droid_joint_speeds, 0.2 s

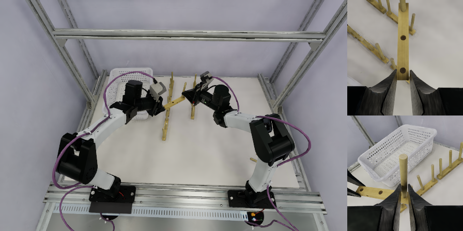R joints 25 104 59 45 -27 17, 432 -4 223, 61 80 0, 76 -58 -30, 8. L joints -19 83 59 -9 32 18, 363 100 195, 51 -72 -47, -81 -58 1, 18. Camera -181 15 928, 56 3 -83, 4 -100 -1

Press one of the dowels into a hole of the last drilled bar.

[0.02, 0.00, 0.01, -0.03, -0.21, -0.51, 1.00, 0.00, 0.00, 0.00, 0.00, 0.00, 0.00, 1.00]
